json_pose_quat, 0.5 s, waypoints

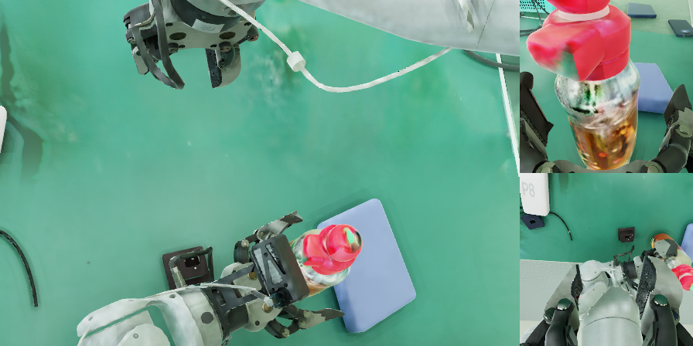R 407 58 304, 0 -2 -100, 9 -100 2, 56. L 248 -147 107, 35 -94 -1, -94 -35 0, 111. Camera 154 201 852, 25 -35 -90, -10 -94 33
{"right": {"position": [0.407, 0.058, 0.304], "rotation": [0.010, 0.999, 0.045, -0.001], "gripper": 0.056}, "left": {"position": [0.248, -0.147, 0.107], "rotation": [0.401, 0.582, -0.405, 0.579], "gripper": 0.111}}

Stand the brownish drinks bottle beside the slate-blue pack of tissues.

{"left": {"position": [0.228, -0.090, 0.117], "rotation": [0.399, 0.584, -0.405, 0.579], "gripper": 0.112}}
